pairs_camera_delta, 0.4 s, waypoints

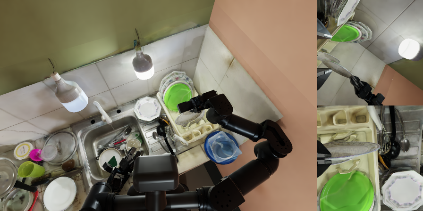R 193 19 1004, -15 27 95, -34 -92 20, 4. L -133 272 1028, 54 -83 13, 56 24 -80, 48. Camera 1194, -2 -47 -88

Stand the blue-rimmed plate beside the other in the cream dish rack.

R: position x=+26 y=+3 z=+17 rotation rx=+2.8 ry=+1.5 rz=-1.1 grip=-4 | L: position x=+0 y=+0 z=+0 rotation rx=+0.1 ry=+0.0 rz=-0.1 grip=+1
